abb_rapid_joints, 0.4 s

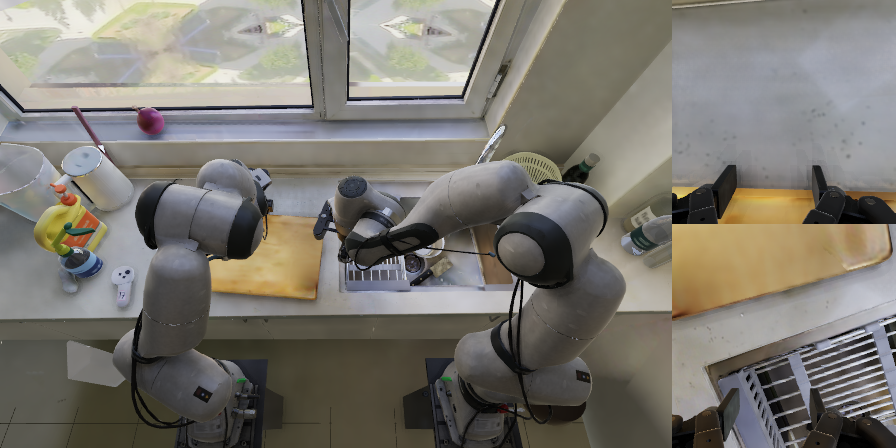R joints -12 21 51 -134 -28 144 -10, 389 -22 325, -1 0 -100, 94 -35 -1, 62. L joints -28 35 19 -125 -39 166 28, 590 303 236, 20 -1 -98, -8 -100 0, 66. Camera -99 19 1387, 48 0 -88, -1 -100 0
T_ROB_R: MoveAbsJ [-12.3,20.9,50.9,-134.0,-27.9,143.7,-10.3], vmax, fine, tool0;
T_ROB_R: g_MoveTo 62.3;
T_ROB_L: MoveAbsJ [-27.9,34.6,18.6,-124.6,-38.7,166.1,27.7], vmax, fine, tool0;
T_ROB_L: g_MoveTo 66.2;

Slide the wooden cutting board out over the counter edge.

T_ROB_R: g_MoveTo 62.8;
T_ROB_L: MoveAbsJ [-28.3,27.9,17.4,-136.6,-41.1,170.4,29.0], vmax, fine, tool0;
T_ROB_L: g_MoveTo 66.9;
